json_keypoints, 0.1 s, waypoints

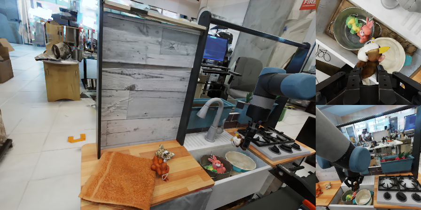R 607 -96 186, -13 14 -98, 56 -80 -19, 24. Camera 268 480 504, 84 -39 -37, -36 -92 15
{"arm": {"points": [622.7, -112.7, 303.9, 594.9, -78.7, 190.1, 619.6, -114.0, 182.0]}}

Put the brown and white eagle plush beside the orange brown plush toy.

{"arm": {"points": [612.8, -93.2, 333.0, 590.6, -71.6, 216.6, 603.4, -86.6, 213.1]}}
